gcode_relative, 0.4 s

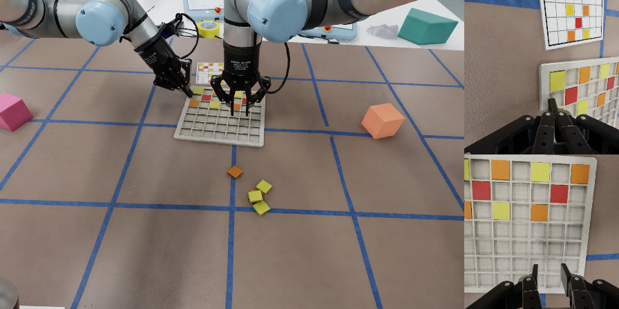R 557 -13 56, -4 -3 -100, -3 -100 3, 32. L 670 129 20, -4 -54 -84, -7 -83 55, 0. Camera 14 7 500, 67 -1 -75, 3 -100 3

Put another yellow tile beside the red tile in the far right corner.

T1 G91 G1 X-109.1 Y-15.3 Z0.1 A-2.7 B3.4 C4.2 S32.7
T2 G91 G1 X0.0 Y0.0 Z0.0 A0.0 B0.0 C0.0 S0.1
